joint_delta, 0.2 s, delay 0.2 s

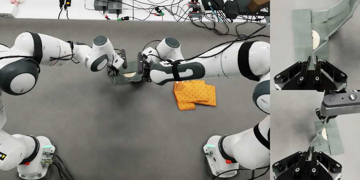R joints 28 18 16 -126 15 154 -58, 410 -80 123, 0 28 -96, 100 0 0, 11. L joints -26 36 -14 -111 3 154 42, 493 93 35, 2 -17 -98, -99 -14 0, 27. Camera -49 4 1023, 39 -3 -92, -1 -100 3

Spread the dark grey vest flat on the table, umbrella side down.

R500500500500500500500489 L498494499493500500496473
